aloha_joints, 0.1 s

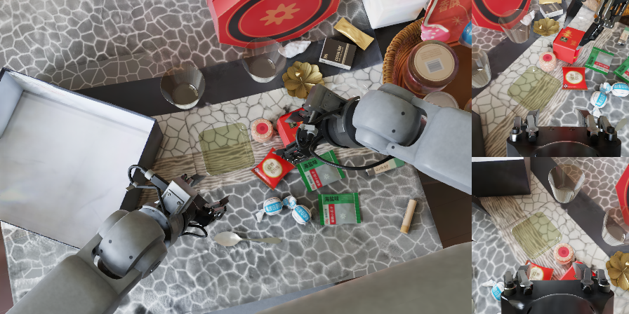R joints -46 33 -20 103 36 -41 -15, 400 -171 121, 29 38 -88, 77 -64 -2, 66. L joints 43 -51 35 -106 -34 41 -2, 348 -19 104, 31 -51 -81, -85 -52 0, 57. Camera 124 11 1200, 24 -8 -97, -31 -95 0
[0.749, -0.892, 0.608, -1.848, -0.592, 0.723, -0.027, 0.65, -0.804, 0.572, -0.341, 1.804, 0.628, -0.721, -0.263, 0.75]

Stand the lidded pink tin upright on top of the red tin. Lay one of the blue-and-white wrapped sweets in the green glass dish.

[0.627, -0.926, 0.776, -1.811, -0.623, 0.723, -0.037, 0.64, -0.497, 0.589, -0.642, 1.692, 0.625, -0.725, -0.351, 0.74]
